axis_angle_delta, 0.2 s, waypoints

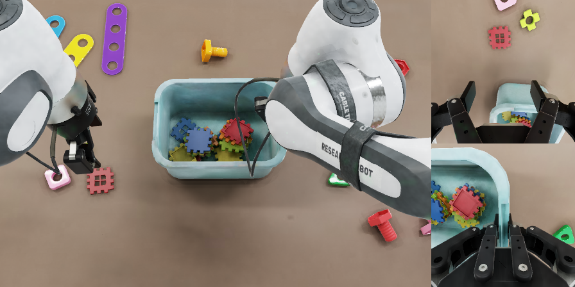R 507 -110 100, -1 12 -99, 6 -99 -12, 14. L 414 221 171, -2 -6 -100, 99 13 -2, 77. Camera 150 0 856, 38 2 -93, 6 -100 1

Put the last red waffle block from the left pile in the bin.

right position: 0.0 0.0 0.0; gripper: 0.0
left position: -0.7 1.7 0.0; rotation: -0.33 -0.50 0.80 1.9; gripper: 7.7
